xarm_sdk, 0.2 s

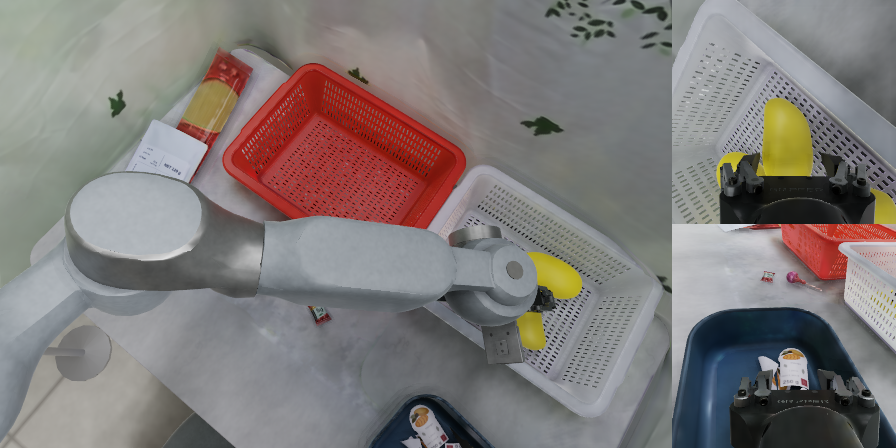R 349 -179 26, 38 69 -62, 91 -38 14, 54. L 599 -177 41, 28 -40 -87, -55 68 -48, 74. Camera 352 22 764, 26 17 -95, 57 -82 1
right.set_servo_cartesian([349.5, -178.9, 26.3, 167.5, -50.7, 77.2])
right.set_gripper_position(451)
left.set_servo_cartesian([598.7, -177.5, 41.1, -151.0, -1.9, -142.0])
left.set_gripper_position(617)

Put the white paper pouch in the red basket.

right.set_servo_cartesian([349.6, -178.5, 25.6, 168.0, -50.9, 76.8])
right.set_gripper_position(462)
left.set_servo_cartesian([598.6, -175.6, 40.2, -151.1, -1.8, -141.9])
left.set_gripper_position(625)
